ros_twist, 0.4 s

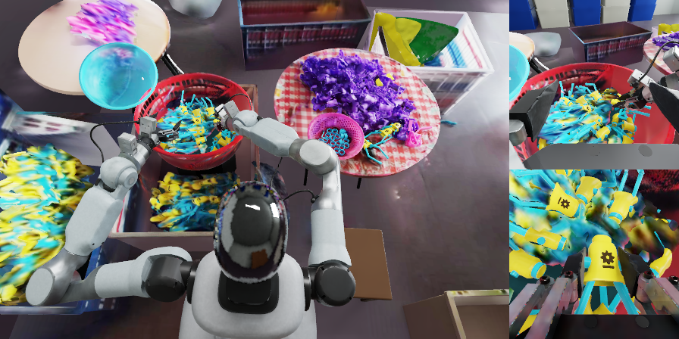R 723 204 -43, 51 51 -69, 71 -70 0, 34. L 540 330 215, 93 -25 -25, -27 -96 -2, 92. Camera -100 -6 1044, 47 1 -88, 6 -100 2

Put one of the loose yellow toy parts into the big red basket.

right_twist: {linear: {x: 0.001, y: 0.001, z: -0.046}, angular: {x: -0.03, y: 0.01, z: 0.00}}
right_gripper: {position: 0.000}
left_twist: {linear: {x: 0.000, y: 0.000, z: 0.000}, angular: {x: 0.00, y: 0.00, z: 0.00}}
left_gripper: {position: 0.092}
